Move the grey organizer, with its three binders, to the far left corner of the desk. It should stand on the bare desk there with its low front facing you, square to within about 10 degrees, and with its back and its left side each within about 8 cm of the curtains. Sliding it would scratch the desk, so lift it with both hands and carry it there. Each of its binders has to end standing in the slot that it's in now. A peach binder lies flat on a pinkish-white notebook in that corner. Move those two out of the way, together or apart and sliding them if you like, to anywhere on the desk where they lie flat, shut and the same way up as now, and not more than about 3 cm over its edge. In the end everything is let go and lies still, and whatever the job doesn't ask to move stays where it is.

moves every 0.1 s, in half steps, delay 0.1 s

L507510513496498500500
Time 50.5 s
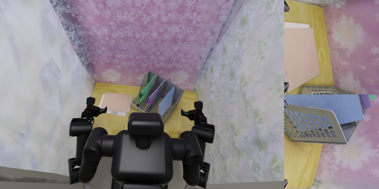C559 R592763378483557581598499521107e582757262 L429765385525557578595501469107e421755267

L513520527494496501500
L522526542492496501500
L527532548490496503500
L529530554490496503493
L529532552490494501493
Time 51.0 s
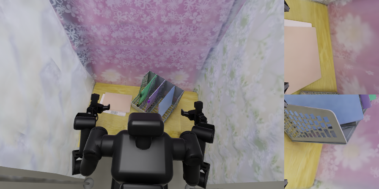C559 R592763378483557581598499521107e582757262 L433772393520563575596500473106e422758279

L529532552490494501492
L531534551488496501500e511508571
L529532554488496501500e511504571
L527530552490496501500
L529530552490494501495
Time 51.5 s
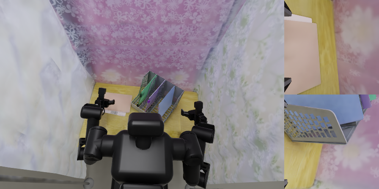C559 R592763378483557581598499521107e582757262 L439781406515571569598500479097e425761297

L529534550488494501495
L531532551490496501494
L527530548490494501500
L519518530494496501500
L517514527496498500500e505492532
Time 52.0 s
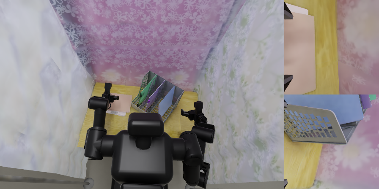C559 R592763378483557581598499521107e582757262 L445789417510577562599500484090e433761311

L513518527494498501500e501490532
L510516525494498501500
L510512521496498500500
L509508513
L507506511498498502495
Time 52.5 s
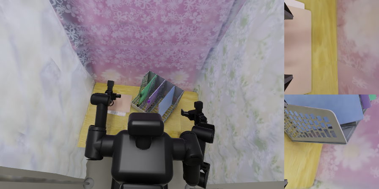C559 R592763378483557581598499521107e582757262 L448793423509580559599499486090e435759318

L507506511496498502495
L509506511e491492515
L505504510e487492511
L499506508498498500500
L507506509
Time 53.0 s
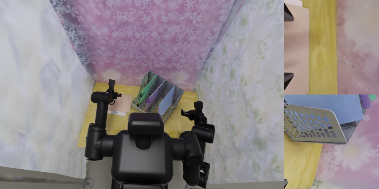C559 R592763378483557581598499521107e582757262 L449795425507581558599500488086e435758321

L507504509
L502502504e491494507
Le490496505
hold
hold
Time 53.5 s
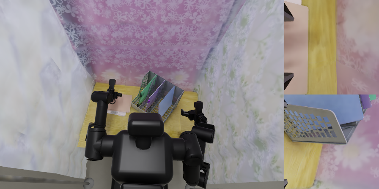C559 R592763378483557581598499521107e582757262 L450796426507582557599500488086e434757322

hold
hold
hold
L504512518
L507524535
L506534548
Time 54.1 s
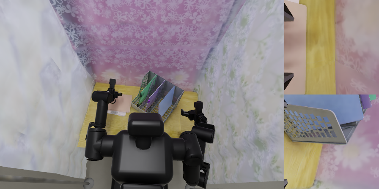C559 R592763378483557581598499521107e582757262 L450797429507581558599499488086e434756324

L505540554
L505542556e492470549
L505542556e495466553
L499542554
L505542552
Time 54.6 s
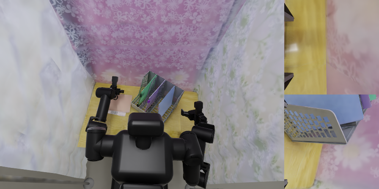C559 R592763378483557581598499521107e582757262 L452808443507581558599499488086e435751334

L505546532
L503548514
L500540496
L499526488
L496516476e480508484
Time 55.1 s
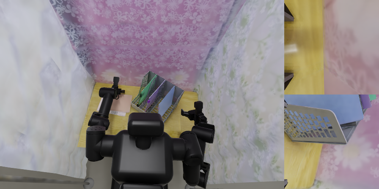C559 R592763378483557581598499521107e582757262 L453818448507581558599500488086e438747339

L493512465e471514473
L488508459
L492508455
L488508453
L485510451
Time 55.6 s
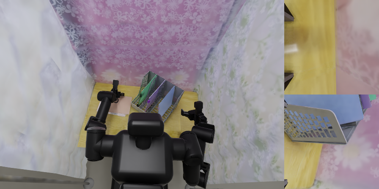C559 R592763378483557581598499521107e582757262 L452819440507581558599500488086e432751332

L485510441
L484510431
L481510425
L479510424
L479510422
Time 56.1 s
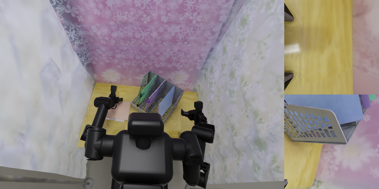C559 R592763378483557581598499521107e582757262 L449819426507581558599500488086e426757318

L481510419
L481510419
L481510419
L479510420496498502500
L479510420
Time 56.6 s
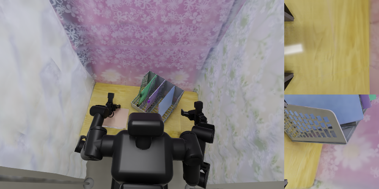C559 R592763378483557581598499521107e582757262 L445819408507581559599500488086e421759300

L481510419496498500500
L481510419
L481508421496496500500
L481508423
L488496461
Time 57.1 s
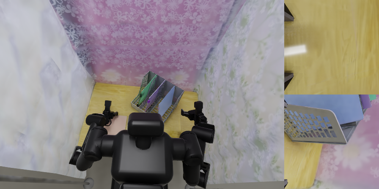C559 R592763378483557581598499521107e582757262 L441819391506581558600500490086e417757284

L496486496
L505460516
L514436517
L513436515
L511446513
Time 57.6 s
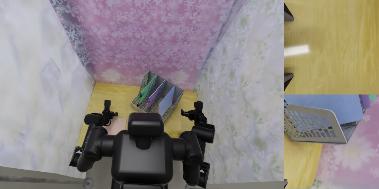C559 R592763378483557581598499521107e582757262 L442811389505583556600500490086e418758283

L505470510
L501486506
hold
hold
hold
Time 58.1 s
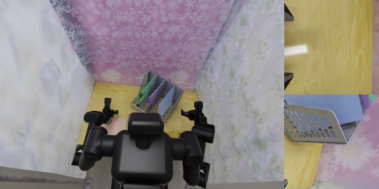C559 R592763378483557581598499521107e581757261 L443806390506582557600500491086e420759286

hold
R493500495500506500495 L509488511504504500500
R487500491500510500495 L520476522510510497500
R474502484502516502487 L529464535514514495490
R470502481502520500490 L532460537514516495490
R464504477500520502484e451496470 L536456541516518497488
R466502477502520502489e453492468 L534456541516518497493
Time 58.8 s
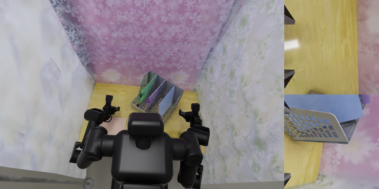C559 R588763374495556583600498507093e572758258 L449798397515576563598497480076e416757289

R468504477500520502485 L536458539516516495491
R464504477500520502490 L534458539516516495494
R464502479502520502485 L536460537514518497491
R470504475502520500489 L532458539516516497493
R470504475500520502485 L534458541516516495490
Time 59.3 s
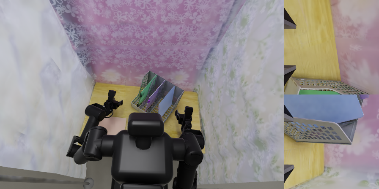C559 R581763369513554583599499486071e564754249 L459787407529565570594496465063e411755296

R466506477500520502490 L534460539514518495493
R466504481502522502486 L534458539516518497491
R460506482500520504490 L532460539516516497494
R458508484498518502487 L536462537514516495491
R459506490500520502491 L536460537514516497493
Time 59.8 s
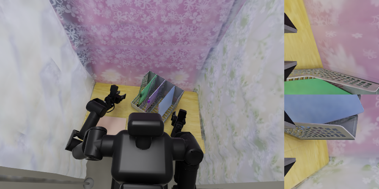C559 R574763364530553579594499465050e561749241 L468776417544553572587496450049e409752304

R455506496502520502490e498504504 L539458533514516497491
R454508500502518502493e499510514 L545460526514514497494
R453504512502516502495 L551466509512512497494
R455502518500516502500 L556472497508510497500
R469500515502510502500e509524537 L538484495504506498500
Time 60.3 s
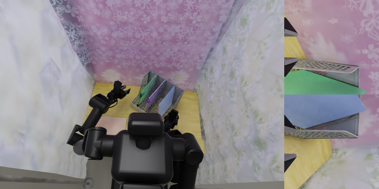C559 R565765364545552572585499447038e558751244 L480766423554544572580499440038e410751311

R475500516502506500500e515520531 L529490489
R481500516502506500500 L529494483
R479498516502506502500 L532494479
R485500511 L524498482
R489500509500502500500e529514527 L515498489
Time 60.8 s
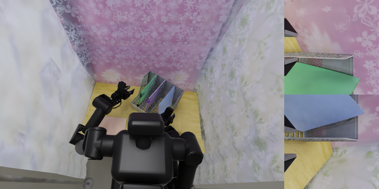C559 R560765367550552569581500442038e558755252 L487764419556542572579500439037e413753311

R492500505500502500500e539514529 L513500491
R495498509502502498500 L513500491
R493500507 L515500491
R492500505502502500500 L513500491
R494500505e518508518 L511500491
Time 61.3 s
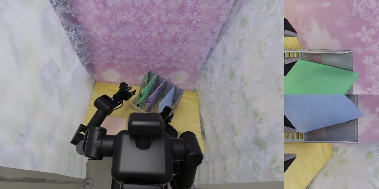C559 R558765368552552568580500440038e562758256 L490763417556542571579500439037e414754311

R492502503500502500500e520508520 L511500493
R497498506 L511500493
R496500504 L508500495
L504500498
hold
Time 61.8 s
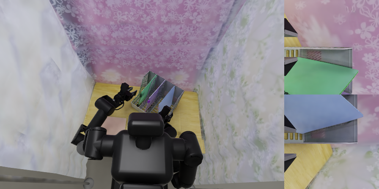C559 R557765369552551568579500439038e564759259 L492763416556542571579500438037e416754311

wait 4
R507506509 L511508509
R514512519500502500500 L520514520498500502500
R525516530 L529520533494500505500
R530520537498502500500 L534522543495500507500
R534520539e524510538 L534522545495500507500
R534520539e534510537 L532524545494500505500
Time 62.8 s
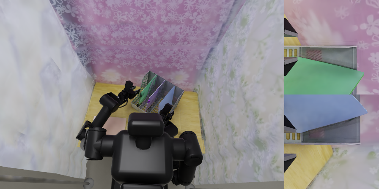C559 R561769375553553567579500438038e564760263 L499768423555547569579500438037e422754319

R538518541500502500500 L532522545494500505500
R536518541 L534524543495500507500
R533516535e531504531 L532520541496500504500
R527516532e537502529 L530520539496502504500
R525512528 L521516532
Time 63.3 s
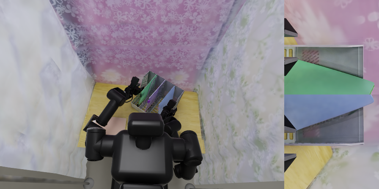C559 R569774385552554566578500438038e570762272 L507774433553552567578500438037e431753329

R520510522 L519510526
R511504511500500500463 L509508515500500500463
R504500504500500500463e514498505 L503502506500500500463
R502500502500500500476e512498503 L496500502500498500477
hold
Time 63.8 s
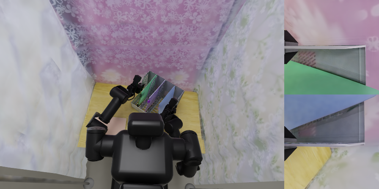C559 R572776388553554566578500438004e573762275 L510776438552553567578500438004e435751333

hold
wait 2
R502486500 L500488500
R502474500 L500474500
R500456500 L502456498
R500442498 L502440498
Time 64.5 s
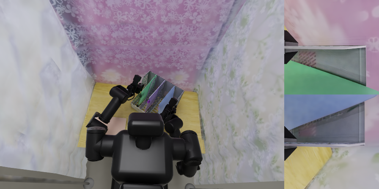C559 R572775387552555565579499438004e574762276 L509775437552555566579500438003e435751334

R500446498506500499497 L502442498e487488513
R500458496 L500454496e485488511
R500474498 L502470498
R502484502 L504480504
R502488504 L504486504
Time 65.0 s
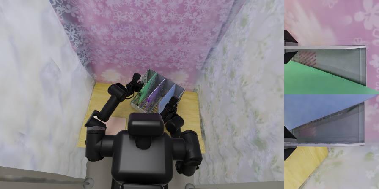C559 R571767386552554566579499438004e573763277 L509768435552554566579500438003e433749335

R502488504 L504486504
R502488504 L504486504
R502488502 L504486504
R502492502 L504488504
R502496502 L502494502
R500496502 L502496502
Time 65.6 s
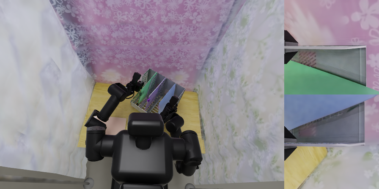C559 R571766386552554566579500438004e573763277 L509766436552554566579500438003e433749335

R500498500
hold
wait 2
R488500505500498500497 L484500499
R477500510500494500497 L468500499500496500497
R462502520500492500497 L445502497500490500497
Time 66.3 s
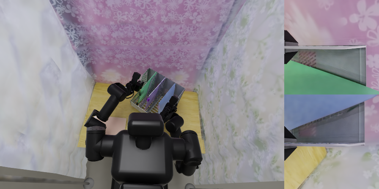C559 R570765387552553567579500439004e572763278 L507765436552553567579500439003e432749335

R456502522500490500497 L435504496498488500497
R450502525500488500497 L431504496498490500497
R450500525500488500497 L432504498500490500497
R450502525498488500497 L431504496500488500497
R450500527500488500497 L431502496498488500497
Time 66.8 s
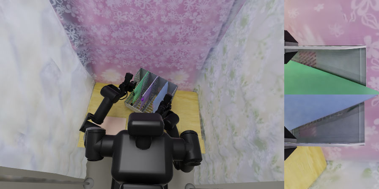C559 R559766392545553571584500446004e569764284 L492766435546553572584500446003e425750330

R448500527500488500497 L431502496498488500497
R448500525500490498497 L431502496500490500497
R448502525500490498497 L431504496500490500497
R448502527500488500497 L433504496500488500497
R450502527500488500497 L433502496498488500497
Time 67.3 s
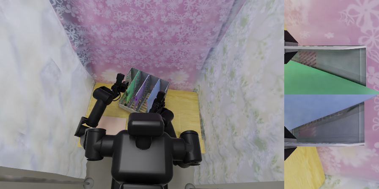C559 R546766398539553576589500454004e566764291 L475766435538553576589500455003e418751323

R448500527500490500497e496496539 L433502496498490500497
R446500527498490500497e496494543 L432502498500490500497
R448500529500490498497 L434502498500490500497e488504477
R448498529500490498497 L436500498500490500497e490504479
R448500529500490500497 L436500498500490500497
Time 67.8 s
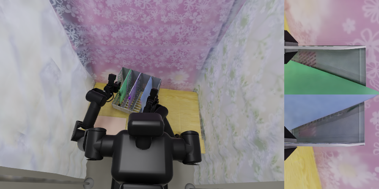C559 R533766405531553579593500463004e563763299 L459766435531553579593500463003e414751318

R446500529500490500497 L436502498500490500497
R446500529500490500497e494488545 L436500500498490500497
R447500531500490500497e498486548 L436500500498490500497
R447498531500490498497 L436502502500490500497
R447500531500490498497 L436504502500490500497
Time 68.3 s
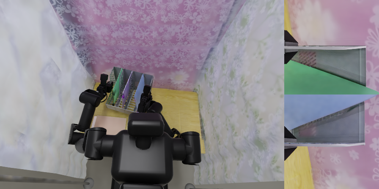C559 R519766412524553581596501471004e560760309 L443765435524553581596501472003e410750314

R445500531500490500497 L436502502500490500497
R443500531500490500497 L436500502498490500497
R443498531500490498497 L436500504498492500497
R445496531500490498497 L436502504500492500497
R445498533502490498497 L436502502500490498497
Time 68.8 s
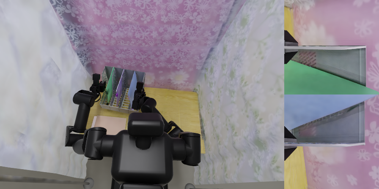C559 R505766419517554583598501479004e558755321 L428765436517553583598501480003e407748312

R445498533502490498497 L438500502500490500497
R445498533500490498497 L438500504500492500497
R445498533500490498497 L438500504500492500497
R445496533502490498497 L438498504500492500497
R470496523502494498497 L464498503e500500502
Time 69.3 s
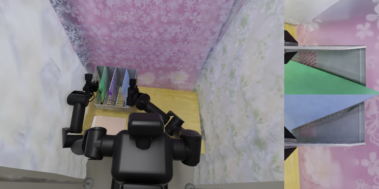C559 R491767427510554583599501488004e557746335 L412766437510553584599501488003e404747311

R478506518 L472510503500496500497e504504500
R476520518500496498497 L472522501498494498497
R480514518502496496497 L474520500
R491516511 L488518499
R499520506 L496520498
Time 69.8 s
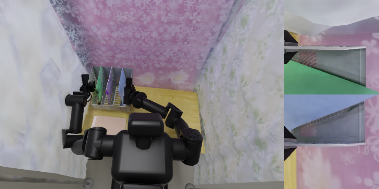C559 R484770431507554584600501491004e556737344 L405769438507553584600500492003e404747310

R502522502 L500524498
R504520502 L500520498
R502516504 L500514498
R502510504 L500510498
R504508504e500504496 L500508500
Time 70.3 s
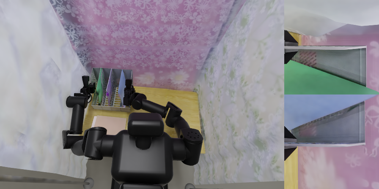C559 R484774431507554584600500491004e556736345 L405774438507553584600500492003e405748309

R504510504e499506494 L500508500
R504514502 L500512498
R502514502 L500512498
R502508502 L500508498
R504508502e499508494 L500506498
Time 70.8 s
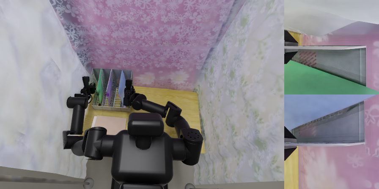C559 R484775431507553584600500491004e556735345 L405775438507553585600500492003e405748309

R504508500e499512492 L500504498
R504508500 L500504498
R504508500 L500504498
R504508500 L500504498
R504506500 L500504498
R504506500 L500504498
R504506500 L500504498
R504506500 L500504498
R502506500 L500504498
R502504500 L500504498
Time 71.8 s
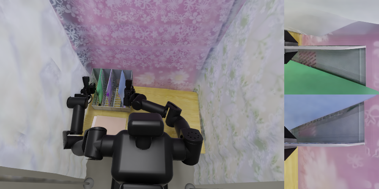C559 R484776431507553584600500491004e556735345 L405776438507553585600500492003e405748309

R502504500e501508494
R504504500e501510492
R504504500e501510492
R502504500
hold
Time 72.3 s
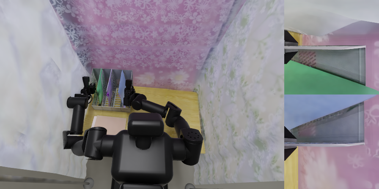C559 R484776431507553584600500491004e555736345 L405776438507553584600500492003e405748309

Re501510492
Re501512490
Re501512490
R502502500500500500529 L500500498500500500529
R502502500500500500529 L500500498500500500529
R500500498502498500522 L496504498500498502522
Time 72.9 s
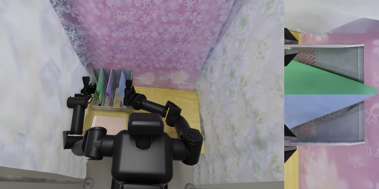C559 R485776431508554584600500491018e556735346 L406775438508553585600500491018e405748309

R498498498502498500505 L494508497498498502506
L494506497
R498498498 L496504498
hold
hold
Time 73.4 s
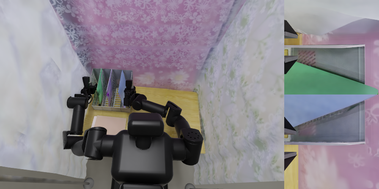C559 R484776431507553584600500492031e556735345 L405776438507553585600500492032e405748308

R501494484 L498496482
R499488466 L501490466
R497484450 L501482450
R496482440 L501478442
R496482436 L498478438
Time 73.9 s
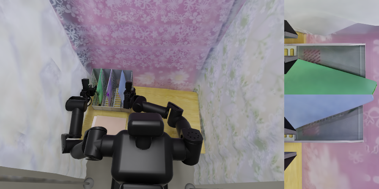C559 R485773424508553585600500491031e559737344 L406774430507553584600500492032e404749302

R496484440 L499480442
R499492464 L500490462
R499492470 L501490470
R501490468e505516486 L503488468
R497492468e502518482 L501488470
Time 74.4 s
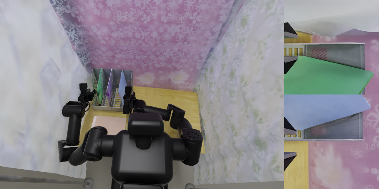C559 R484770412507553585600500492031e563739342 L406770419507553584600501492032e403749292

R500496474 L502492474
R501496484 L501494484
R501496488 L501496488
R501498486 L501496488
R499498486 L501496488
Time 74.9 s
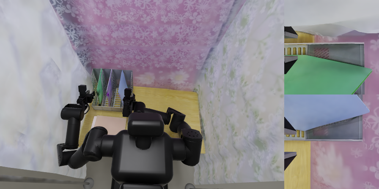C559 R484768407507552585600499492031e563744338 L406768414506553584600501492032e403749287

R499498488 L503494488
R499496488 L503494488
R499496488 L501496490
R499498490 L501496492
R501498494 L503498494
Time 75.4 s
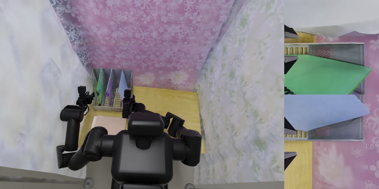C559 R484767404507553585600500492031e561749332 L406767411506553584600501492032e403749285

hold
hold
hold
hold
hold
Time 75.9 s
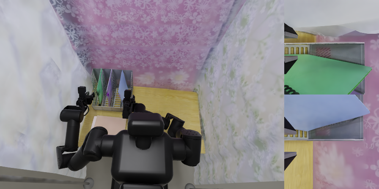C559 R484767404507553585600500492031e561749331 L406767410506553584600501492032e403749284

hold
hold
hold
hold
hold
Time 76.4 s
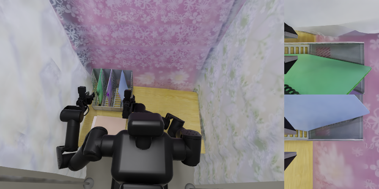C559 R484767404507553585600500492031e561749331 L406767410507553584600501492032e404749284

hold
hold
hold
hold
hold
